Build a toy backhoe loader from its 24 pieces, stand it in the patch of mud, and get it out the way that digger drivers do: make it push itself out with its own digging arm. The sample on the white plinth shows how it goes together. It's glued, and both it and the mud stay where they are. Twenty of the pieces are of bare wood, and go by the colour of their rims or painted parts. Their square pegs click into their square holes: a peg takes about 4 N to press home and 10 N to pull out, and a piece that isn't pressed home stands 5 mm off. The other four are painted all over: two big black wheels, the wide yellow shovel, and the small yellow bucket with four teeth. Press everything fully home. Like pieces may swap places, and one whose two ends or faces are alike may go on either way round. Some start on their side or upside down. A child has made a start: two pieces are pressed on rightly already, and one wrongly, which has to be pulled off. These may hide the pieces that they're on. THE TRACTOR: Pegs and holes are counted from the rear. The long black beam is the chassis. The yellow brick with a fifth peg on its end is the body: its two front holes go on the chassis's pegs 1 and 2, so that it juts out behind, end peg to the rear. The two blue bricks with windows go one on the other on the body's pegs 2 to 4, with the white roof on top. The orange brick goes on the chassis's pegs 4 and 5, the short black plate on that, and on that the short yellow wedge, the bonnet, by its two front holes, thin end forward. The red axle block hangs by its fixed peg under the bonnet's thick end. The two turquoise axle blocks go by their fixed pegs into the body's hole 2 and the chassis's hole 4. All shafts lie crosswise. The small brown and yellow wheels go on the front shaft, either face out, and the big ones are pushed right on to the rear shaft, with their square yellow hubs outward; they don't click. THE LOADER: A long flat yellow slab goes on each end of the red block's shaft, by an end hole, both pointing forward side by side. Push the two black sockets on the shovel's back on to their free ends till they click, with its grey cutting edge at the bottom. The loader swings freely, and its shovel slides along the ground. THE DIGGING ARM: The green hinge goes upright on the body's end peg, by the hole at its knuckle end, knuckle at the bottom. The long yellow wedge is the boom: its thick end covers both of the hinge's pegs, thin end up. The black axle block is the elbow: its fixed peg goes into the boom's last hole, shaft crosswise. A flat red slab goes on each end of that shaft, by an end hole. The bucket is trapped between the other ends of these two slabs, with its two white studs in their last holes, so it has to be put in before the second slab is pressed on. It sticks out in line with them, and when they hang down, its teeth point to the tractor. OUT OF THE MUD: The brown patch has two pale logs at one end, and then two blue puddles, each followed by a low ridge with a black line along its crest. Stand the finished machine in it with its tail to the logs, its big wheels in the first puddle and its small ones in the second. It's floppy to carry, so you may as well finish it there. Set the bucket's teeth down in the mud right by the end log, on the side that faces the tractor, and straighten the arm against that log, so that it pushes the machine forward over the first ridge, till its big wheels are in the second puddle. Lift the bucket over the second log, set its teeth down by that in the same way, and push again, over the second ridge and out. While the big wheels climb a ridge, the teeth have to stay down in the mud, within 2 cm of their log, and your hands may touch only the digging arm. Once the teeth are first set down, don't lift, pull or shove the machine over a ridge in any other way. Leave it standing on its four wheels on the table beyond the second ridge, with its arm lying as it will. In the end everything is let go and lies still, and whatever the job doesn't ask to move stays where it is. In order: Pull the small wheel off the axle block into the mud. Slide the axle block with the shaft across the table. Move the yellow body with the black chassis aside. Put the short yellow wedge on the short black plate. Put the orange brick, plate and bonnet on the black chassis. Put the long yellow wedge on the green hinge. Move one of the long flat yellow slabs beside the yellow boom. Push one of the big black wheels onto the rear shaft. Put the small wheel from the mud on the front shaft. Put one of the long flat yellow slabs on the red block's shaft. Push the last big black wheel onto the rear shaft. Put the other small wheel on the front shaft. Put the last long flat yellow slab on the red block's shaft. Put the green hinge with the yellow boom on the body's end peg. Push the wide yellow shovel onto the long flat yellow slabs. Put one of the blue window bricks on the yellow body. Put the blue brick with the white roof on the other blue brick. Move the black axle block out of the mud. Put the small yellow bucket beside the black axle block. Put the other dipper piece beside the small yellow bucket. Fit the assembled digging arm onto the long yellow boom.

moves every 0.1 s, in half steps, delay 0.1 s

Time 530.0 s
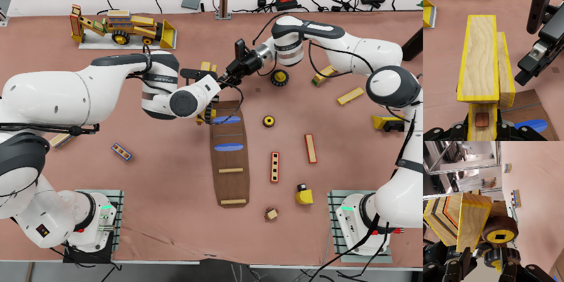C572 R503725380419505441512599492047e628666339 L487725367510585552599497486032e401602283

R561562449529480446500 L496504498
R576562459531480446500 L496504498
R588562467531482446500 L496504498
R600560477531482446500 L496504498
